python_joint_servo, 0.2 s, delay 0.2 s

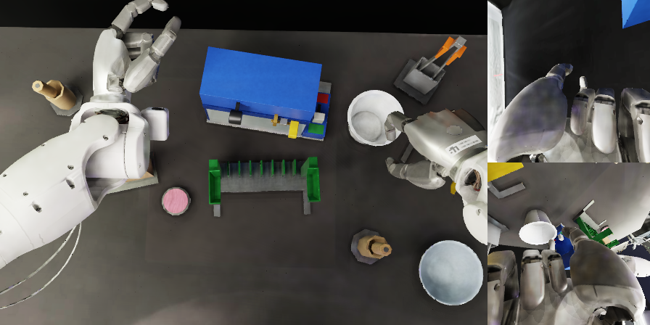R joints 129 -37 -81 104 -57 -28 -1, 455 -220 131, 5 24 -97, -100 5 -4, 27, tips -52 -69 199, -49 -102 198, -29 -70 100, -9 -76 95, 8 -85 85. L joints 69 -43 -4 80 1 -39 30, 618 136 240, 62 -78 11, 75 53 -39, 29, tips -46 78 194, -44 115 194, -23 78 97, -4 79 91, 17 85 83. Camera 302 11 866, 16 1 -99, 4 -100 -1
right.servo_j([2.253, -0.654, -1.406, 1.810, -0.993, -0.489, -0.010])
right.gripper.move(0.027)
right.move_thumb(-0.052, -0.069, 0.199)
right.move_index(-0.049, -0.102, 0.198)
right.move_middle(-0.029, -0.070, 0.100)
right.move_ring(-0.009, -0.076, 0.095)
right.move_little(0.008, -0.085, 0.085)
left.servo_j([1.196, -0.752, -0.068, 1.396, 0.022, -0.677, 0.529])
left.gripper.move(0.029)
left.move_thumb(-0.046, 0.078, 0.194)
left.move_index(-0.044, 0.115, 0.194)
left.move_middle(-0.023, 0.078, 0.097)
left.move_ring(-0.004, 0.079, 0.091)
left.move_little(0.017, 0.085, 0.083)

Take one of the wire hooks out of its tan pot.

right.servo_j([2.401, -0.810, -1.517, 1.931, -1.110, -0.466, 0.123])
right.gripper.move(0.030)
right.move_thumb(-0.052, -0.070, 0.199)
left.gripper.move(0.031)
